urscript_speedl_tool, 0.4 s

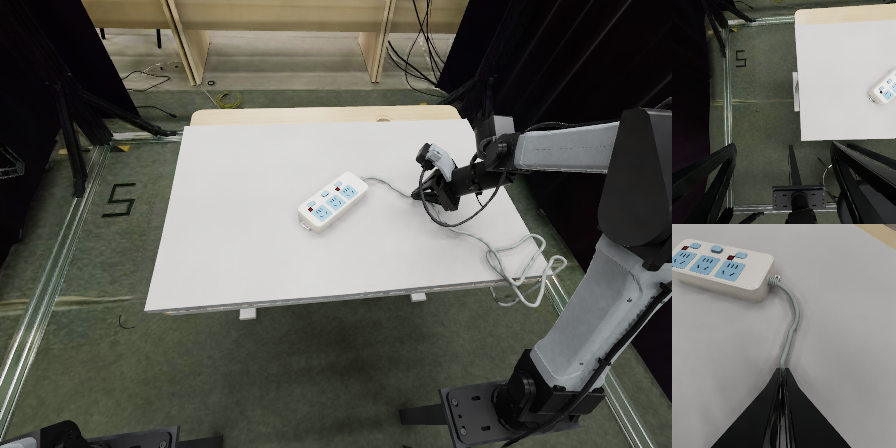R 224 525 438, -63 74 25, 39 3 92, 6. L -373 248 219, -6 88 47, 100 2 10, 98. Camera 551, 6 83 55, 100 -7 0

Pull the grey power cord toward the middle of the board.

speedl(in_tool([0.000, 0.000, -0.001, 0.00, 0.01, 0.00]), a=5) # right
rq_move(255) # right
speedl(in_tool([0.000, 0.000, 0.000, 0.00, 0.00, 0.00]), a=5) # left
rq_move(0) # left
